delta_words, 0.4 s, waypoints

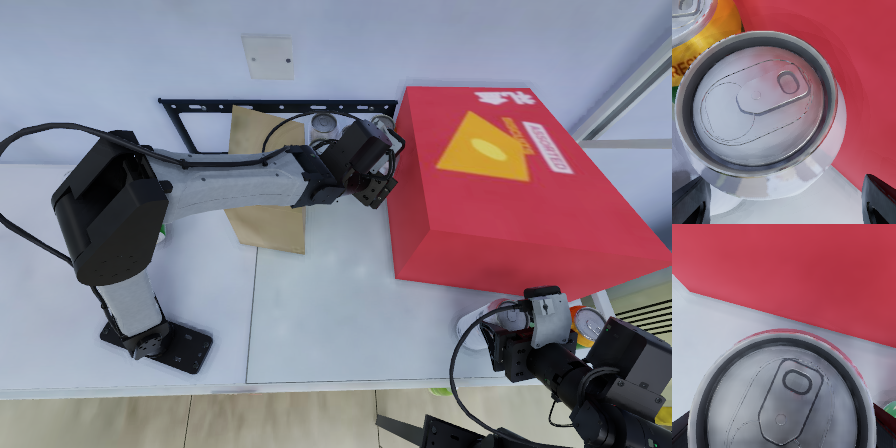R 314 561 103, -13 74 66, 98 1 18, 67. L 109 564 402, 48 67 57, 72 6 -69, 76. Camera 693, 5 89 45, 100 -6 0

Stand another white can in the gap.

R left 5 up 49 away 13 tipaway 3 tipright 1 close 41 L left 20 up 38 near 20 tipaway 3 ccw 1 tipright 3 open 8
